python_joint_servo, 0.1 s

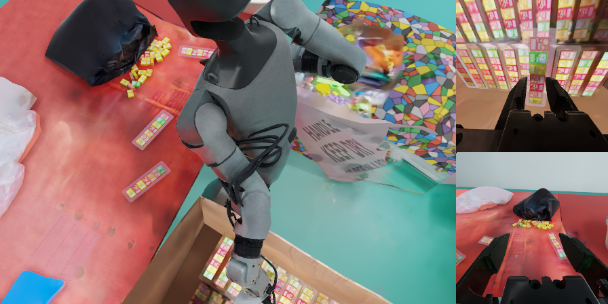R joints 47 -15 13 -46 5 -1 6, 163 -137 190, 93 17 -31, 17 -98 -3, 82. L joints 36 13 66 42 -28 55 -24, -251 287 -8, -12 -3 -99, 99 -3 -12, 29. Camera -244 418 1047, 23 -35 -91, -84 -54 0
right.servo_j([0.817, -0.263, 0.228, -0.797, 0.082, -0.024, 0.097])
right.gripper.move(0.082)
left.servo_j([0.630, 0.229, 1.150, 0.726, -0.486, 0.953, -0.425])
left.gripper.move(0.029)

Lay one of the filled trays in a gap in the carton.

left.servo_j([0.598, 0.200, 1.162, 0.802, -0.461, 0.851, -0.383])
left.gripper.move(0.016)
